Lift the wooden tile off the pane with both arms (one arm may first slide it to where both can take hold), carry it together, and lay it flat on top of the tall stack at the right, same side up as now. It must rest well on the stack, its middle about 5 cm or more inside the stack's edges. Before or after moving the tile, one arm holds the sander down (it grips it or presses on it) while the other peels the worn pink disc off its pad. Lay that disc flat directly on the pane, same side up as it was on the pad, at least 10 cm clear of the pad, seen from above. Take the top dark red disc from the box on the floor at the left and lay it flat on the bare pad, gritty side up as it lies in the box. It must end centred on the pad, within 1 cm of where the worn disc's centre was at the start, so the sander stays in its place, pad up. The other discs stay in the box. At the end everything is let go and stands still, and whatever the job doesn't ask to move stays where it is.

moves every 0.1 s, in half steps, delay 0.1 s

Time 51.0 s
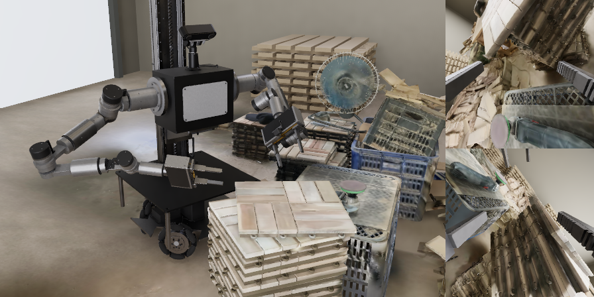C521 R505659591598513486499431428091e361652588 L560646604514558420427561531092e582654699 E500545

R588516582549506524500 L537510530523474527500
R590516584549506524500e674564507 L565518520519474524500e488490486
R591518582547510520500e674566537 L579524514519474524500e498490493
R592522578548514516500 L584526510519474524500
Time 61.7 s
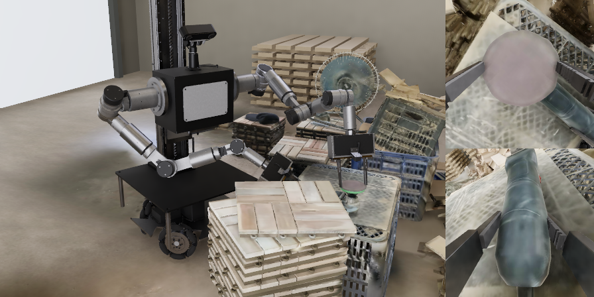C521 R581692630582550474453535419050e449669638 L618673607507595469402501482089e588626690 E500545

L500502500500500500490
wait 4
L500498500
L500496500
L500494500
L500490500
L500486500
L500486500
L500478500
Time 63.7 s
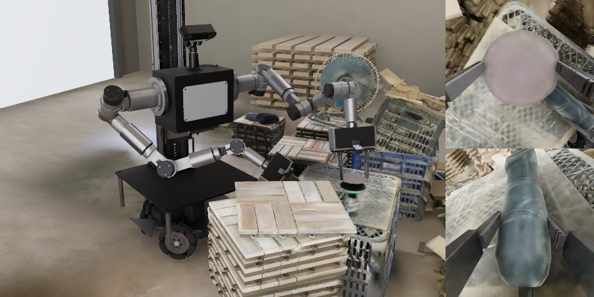C521 R581692630582550474453535419050e449669638 L619667607507595470402502482089e589621689 E500545

R500500500500500500540 L500500510
R500502500498498499536 L502500524
R500500500498500499523 L503502537
R497496500499500502510 L503504552
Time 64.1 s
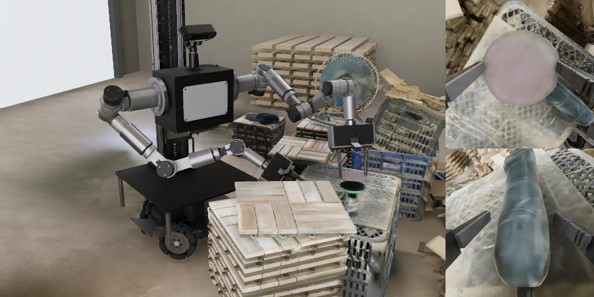C521 R581693630582550474453535419087e449669637 L618665610507595469401502483089e590625691 E500545

R495490504 L505504566
R486476505 L504506578
R481466506 L505504584
R475458507 L505510584
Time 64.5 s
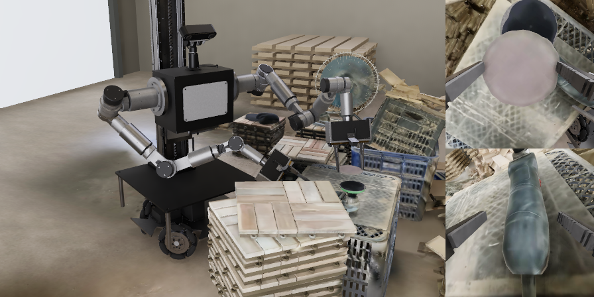C521 R579689631582550474453535419092e448670637 L619665625507595469401502483089e593636698 E500545

R471450506 L505516581
R466448499496496499500 L505534574
R460446493491490498500 L504546568
R453448483488486499500 L503560562
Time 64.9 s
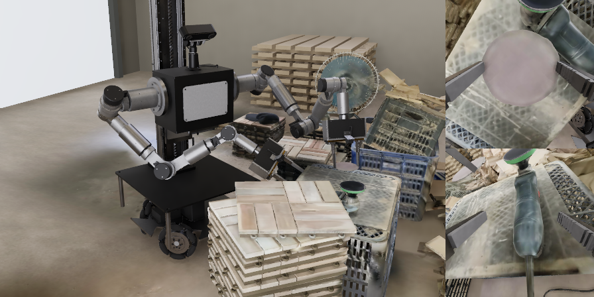C521 R571676632584549476457532416092e446671634 L620671643507595469402501482088e595649709 E500545

R451448476486484499500 L503568557
R447450471483482500500 L501572556
R445448469481480498500 L503572557500500503490
R444448468481480498500 L501564548
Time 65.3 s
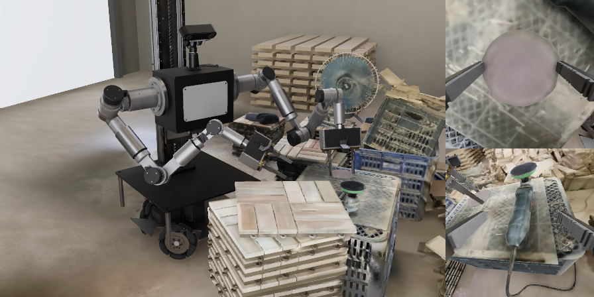C521 R561666627586547481468523408092e441672624 L621684654506595469402501483088e593660719 E500545

R444446468483480500500 L500558540
R447446468483480500500 L501546526
R447446468482480497500e472490447 L501536516
R453456473484484498500e474492461 L502526507
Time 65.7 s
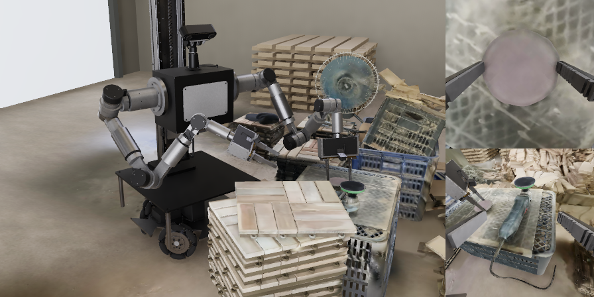C521 R549654621589544489484509402092e435670610 L621695662505595470402500483088e591668728 E500545

R461464479488486499500 L500518503
R475474484493490500500 L500510500
R484486488494496501500 L500508500
R492494497
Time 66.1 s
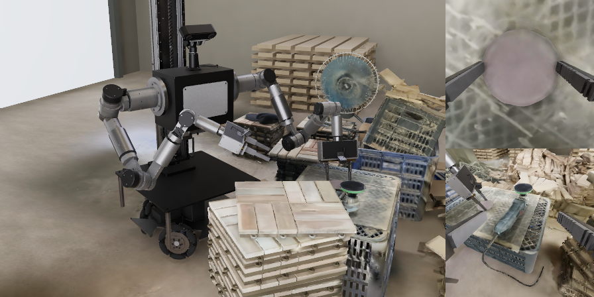C521 R542647616590543494492502400092e431667603 L621698662505595469402500483088e590670730 E500545

Re498508509
Re500508510
hold
hold
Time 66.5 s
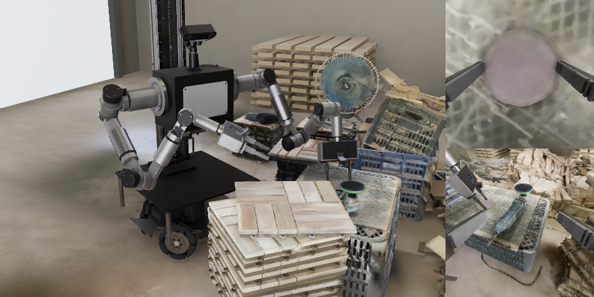C521 R541646616590543494493500400092e432667603 L621699662505595469402500483088e589670730 E500545

L500500500500500500514
L500500500500500500505
hold
hold
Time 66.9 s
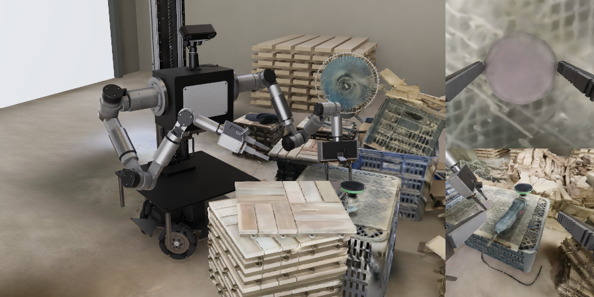C521 R541646616590543494493500400092e432667603 L621699662505595469402500483092e589670730 E500545

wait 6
L500494500
L500486500
L499470502
L498456506
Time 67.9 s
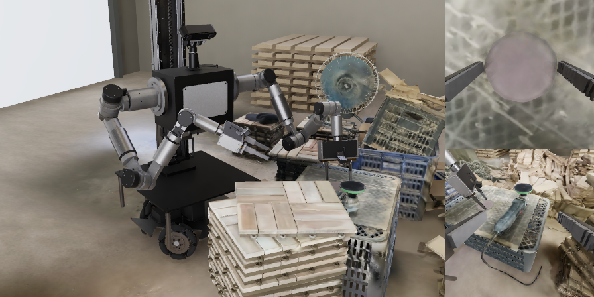C521 R541646616590543494493500400092e432667603 L621697662505595470402500483092e590669729 E500545

L493442522
L487432538
L485438546
L485446551
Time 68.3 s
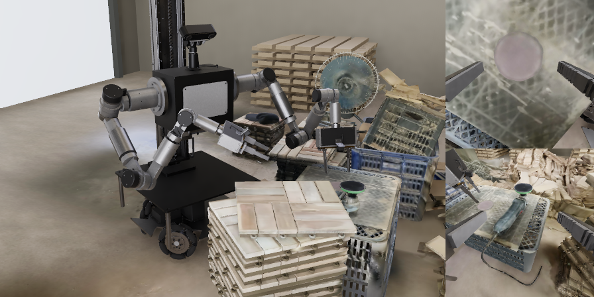C521 R541646616590543493493500400092e432667603 L619684668505595470402500483092e593665726 E500545

L490464537
L493480522
L496490509
Le510496510
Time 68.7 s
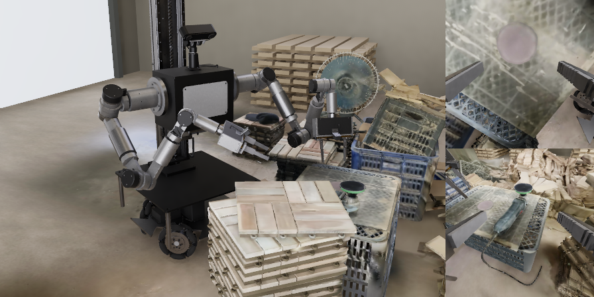C521 R541646616590543493493500400092e432667603 L617677676505595470402500483092e594663725 E500545

Le510498510
hold
hold
B503496500
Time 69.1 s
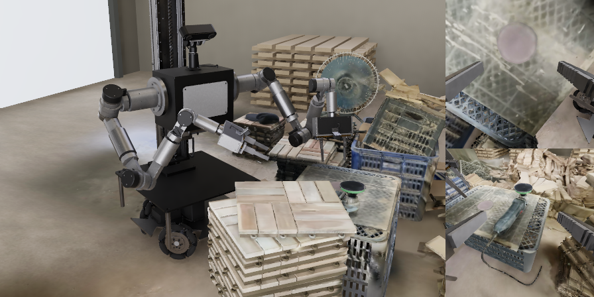C521 R541646616590543493493500400092e431667602 L617677676505595470402500482092e595663725 E500545

B505492500
B507488500
B508485500
B509485500
B508485500
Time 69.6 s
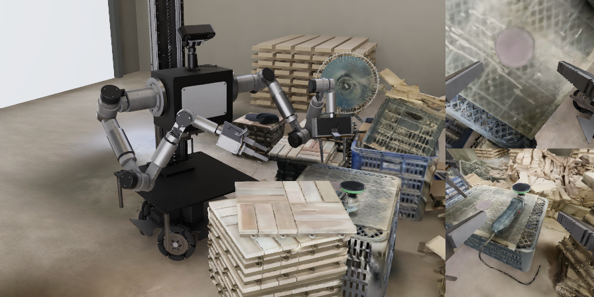C521 R539646612590543493493500400092e430667599 L615677672505595470402500482092e594663723 E500545

B508485500
B508485500
B508484500
B508484500
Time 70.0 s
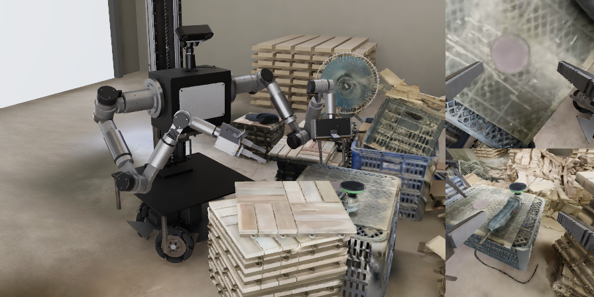C521 R538646609590543493493500400092e428667596 L614677668505595470402500482092e592663719 E500545

B508484500
B508485500
B508485500
B508485500
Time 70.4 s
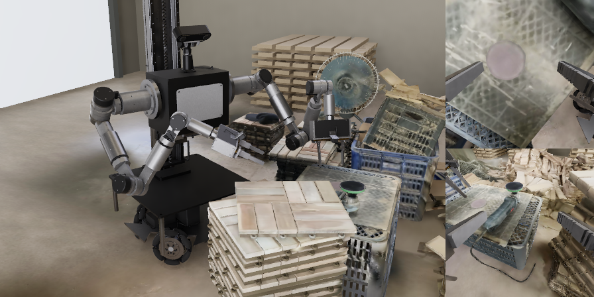C521 R536646604590543493493500400092e426667591 L611677664505595470402500482092e590663714 E500545

B506489500
B503493500
hold
hold
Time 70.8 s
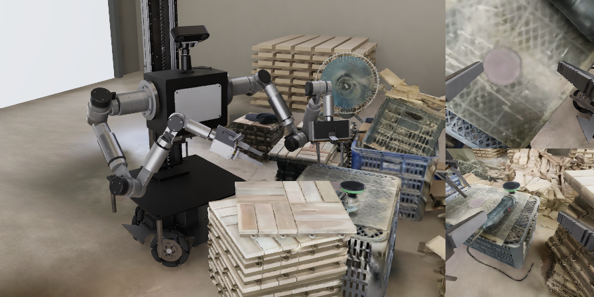C521 R534646601590543493493500400092e425667588 L610677661505595470402500482092e589663712 E500545

hold
L506500515497496500500
L514498528493490500500
L531496563484478498500
L542494594477468498500
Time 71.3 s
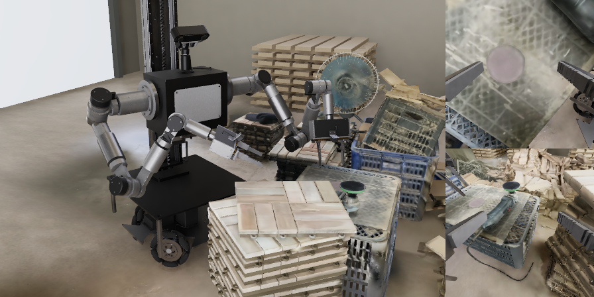C521 R534646601590543493492500400092e425667588 L613675665508593465403499477092e588665715 E500545

L553496616471462499500e486540597
L562494632467456498500e476538599
L562492638468456496500
L562492635468456499500
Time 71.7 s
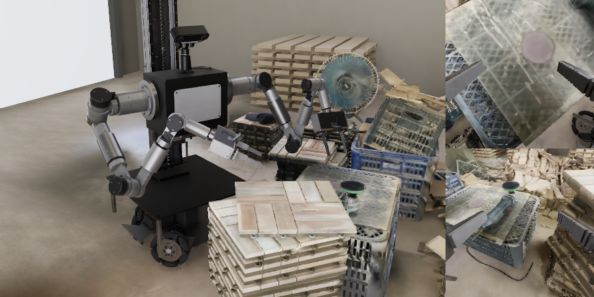C521 R534646601590543493492500400092e424667588 L625674691523583449414492449092e584673732 E500545

L562490635467454498500
L562490635465454497500
L563490636467454498500
L563488636467454498500e500500537
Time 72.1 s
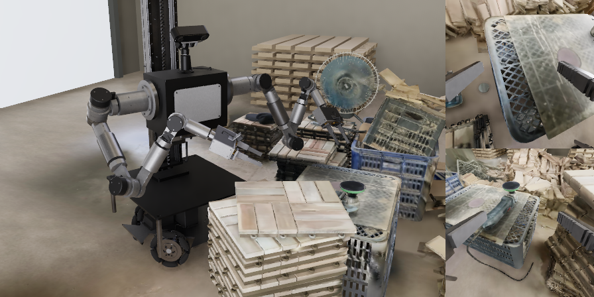C521 R534646601590543493492500400092e425667588 L639671721543568441436477427092e579676740 E500545

L553490634467456498500e500500537
L543492634467456498500
L506498629468456499500
L473502624467458501500
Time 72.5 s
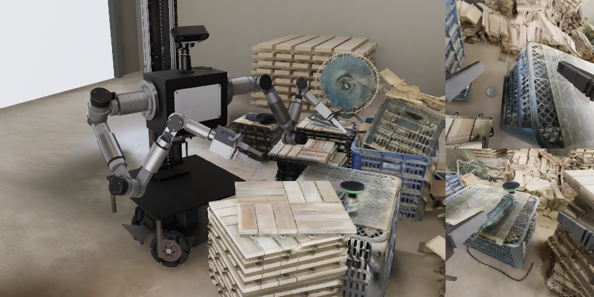C521 R534646601590543493492500400092e425667588 L649670750565552444463457417092e579675747 E500545

L440506618468458503500
L416510617468458503500
L407512615469460505500
L407512615469460505500e452516559
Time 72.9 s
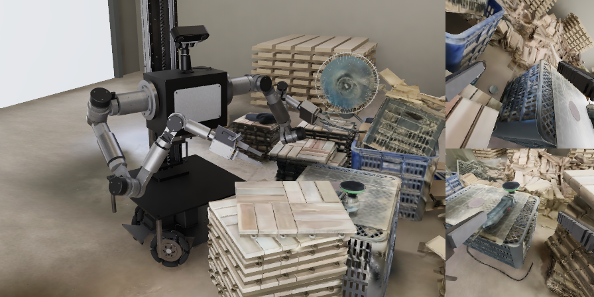C521 R534646601590543493492500400092e425667588 L635671777580541456491436423092e576677754 E500545

L407510615469460505500e436520560
L405512619469458505500
L405512619469458505500
L405512619469460505500
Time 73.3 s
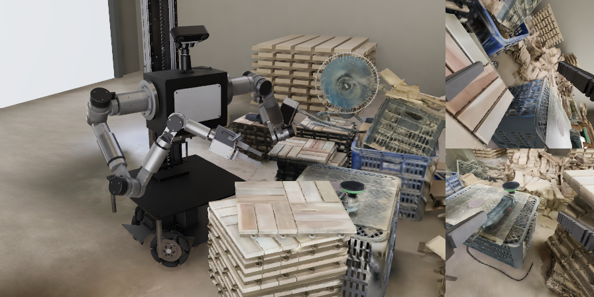C521 R534646601590543493492500400092e425667588 L612674805591535476518418446092e563680767 E500545

L397516606471458506500e415512537
L391524591472456507500e411514519
L380534568474454508500
L369540550476452509500
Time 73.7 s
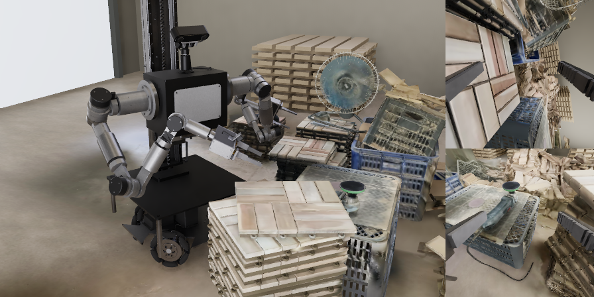C521 R534646601590543493492500400092e425667588 L588678825593536500535410475092e547682772 E500545

L363548538476450509500
L360550531476450509500
L371554524478454509500e435514457
L380560518480456510500e443512453
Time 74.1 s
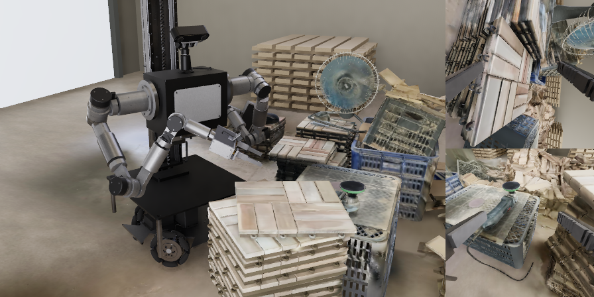C521 R534646601590543493492500400092e425667588 L558689833585545527545411506092e535685766 E500545

L410576503485466506500
L442588492490476503500
L471600479494484501500
L490608470497490500500
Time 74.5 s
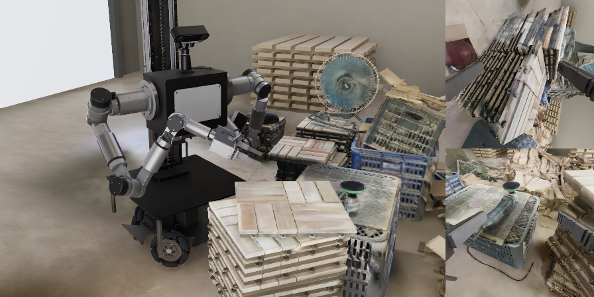C521 R534646601590543493493500400092e425667588 L544707832577550540545413521092e531687755 E500545

L495610466498492499500e512508434
L497610468498492499500e507506438
L495612466497492500500
L495610466498492499500
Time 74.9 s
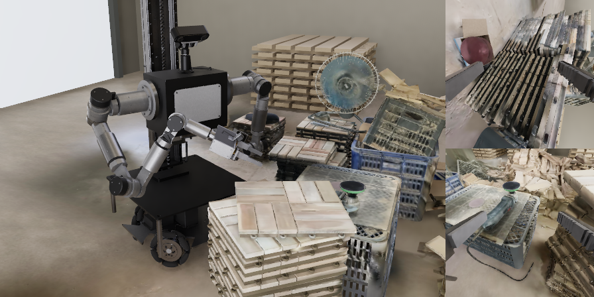C521 R534646601590543493493500400092e425667588 L543731826575550544544413524092e533689743 E500545

L496598472498492499500
L496586475498494499500
L498558483500496500500
L497534490
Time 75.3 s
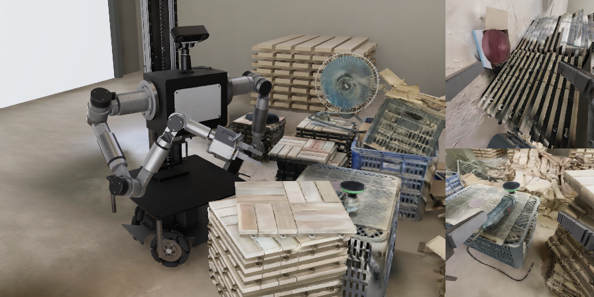C521 R534646601590543493493500400092e425667588 L542749820573550547542414527092e534689739 E500545

L498516496e492500491
Le494500491
hold
hold
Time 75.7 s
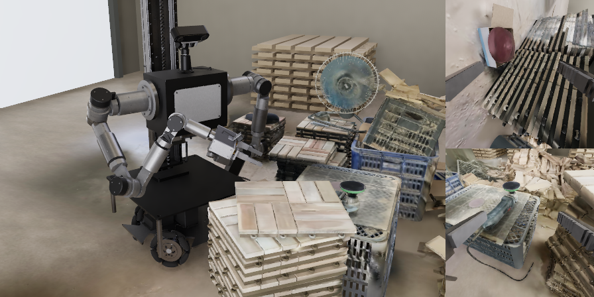C521 R534646601590543493493500400092e425668588 L542751820573550547542413527092e533690738 E500545

hold
R500514500e497516500 L500514500e502514497
R500528500e497530500 L500528500e502528497
R500536500e497538500 L500536500e502536497
R500536500e497538500 L500536500e502536497
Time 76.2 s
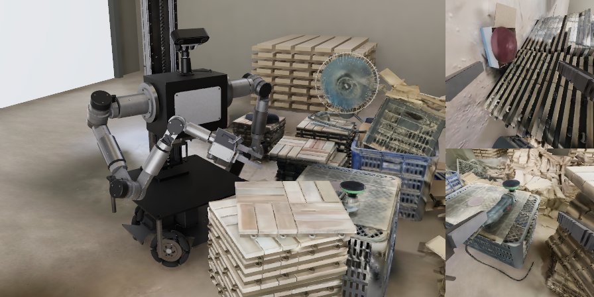C521 R534651601590543493493500400092e425672588 L542756820573550547542413527092e533693738 E500545

R500536500e497538500 L500536500e504536498
R500536500e497538500 L500536500e504536498
R500536500e497538500 L500536500e502536497
R500524500e497524500 L500524500e502524497
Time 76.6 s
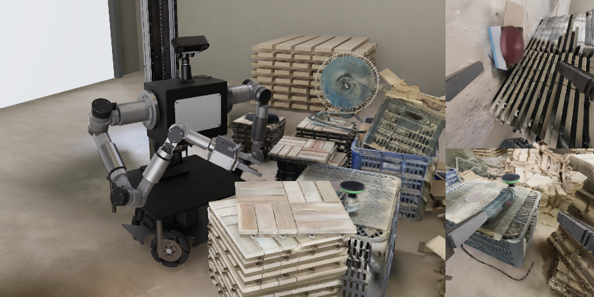C521 R534658601590543493493500400092e425678588 L542763820573550547542413527092e533699738 E500545

R500512500e497512498 L500510500e502512497
R500506500e498508499 L500506500e502508497
R500506500e500508500 L500506500e502508497
R501506498e501510498 L500506500e504510495
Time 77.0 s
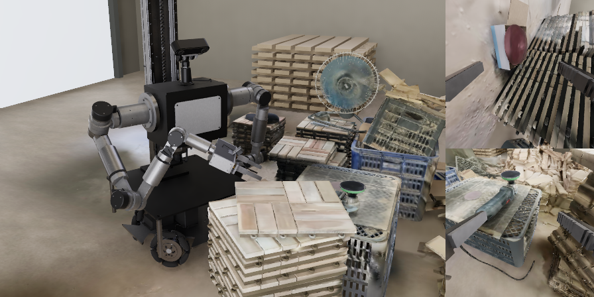C521 R534659601590543494493501400092e425680589 L542764819573550547542413527092e533701738 E500545

R500506500e502510497 L500506500e504512495
R500506500e498510499 L500508500e502510497
R500506500e498508499 L500506500e502508497
R500506500e500508497 L500506500e504510495
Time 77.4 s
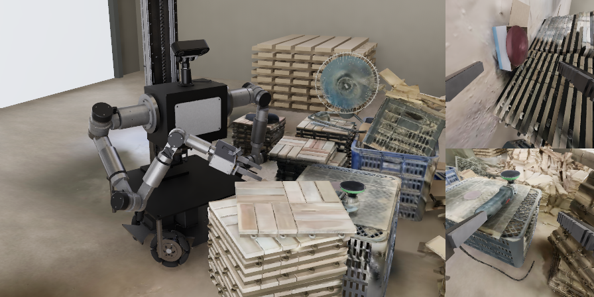C521 R534660601590543494493500400092e425681588 L542765819573550547542413527092e533703738 E500545

R500506500e500510497 L500506500e504512495
R500506500e498510499 L501508498e502508497
R500506500e497508500 L500506500e502506497
R500506500e498508499 L500506500e502508497
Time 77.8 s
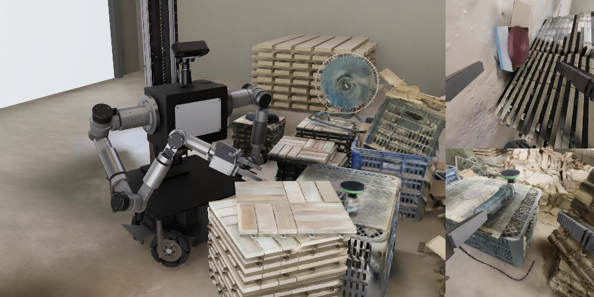C521 R534661601590543493493500400092e425682588 L542766820572550547542413527092e533704738 E500545

R500506500e500510497 L500506500e504510495
R500506497e501510498 L500506500e504512495
R500506500e498510499 L500508500e502510497
R500506500e498508499 L500506500e502508497
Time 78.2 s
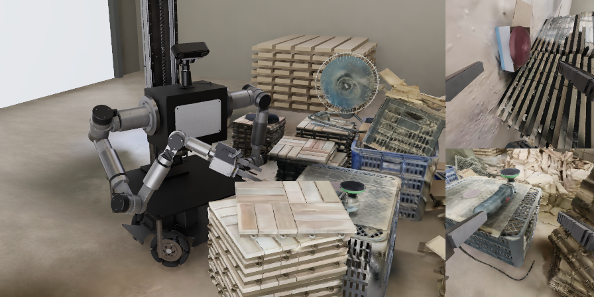C521 R534662601590543493493500400092e425683588 L542767820572550547542414527092e533705738 E500545

R500506500e498508499 L500506500e502510497
R500506500e501510498 L500506500e504512495
R500506500e498508499 L500504500e502508497
Re498504499 Le504504498
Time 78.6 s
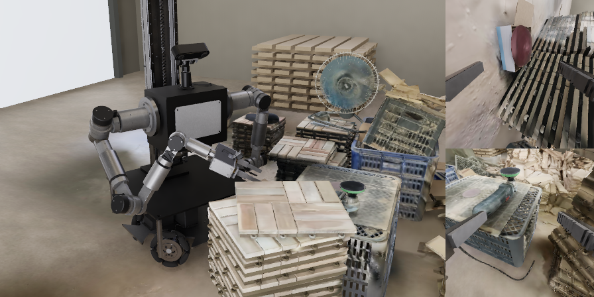C521 R534663601590543493493500400092e425684588 L542768820572550547542414527092e533705738 E500545

Re498504499 Le502504497
Re498504499 Le502504497
Re498504499 Le502504497
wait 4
L503504502500498500460
L504508505501498498460
L508516513502500497460
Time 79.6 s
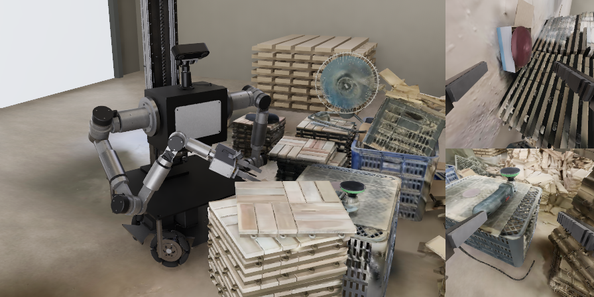C521 R534663601590543493493500400092e425684588 L542769820572550548542413527069e533705739 E500545

L512522517502500497460
L515526524504500495466
L518530526503500492479
L517528525503498492491
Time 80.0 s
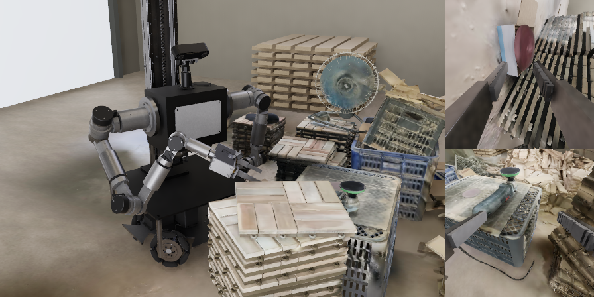C521 R534663601590543493493500400092e425684588 L546775824574546548538411526028e532705743 E500545

L515524524504498495495
L517520518
L517514518
L518512513
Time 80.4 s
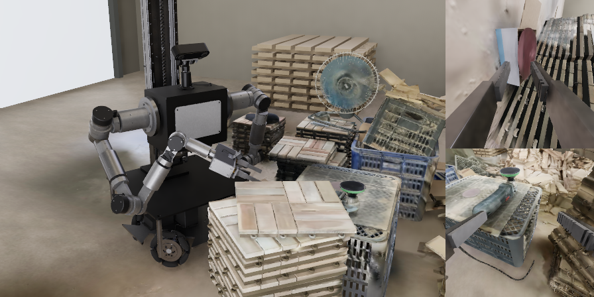C521 R534663601590543493493500400092e425684588 L549779827575543550536410525026e531705747 E500545

L516510512
L514510511
L513508510
L508506506
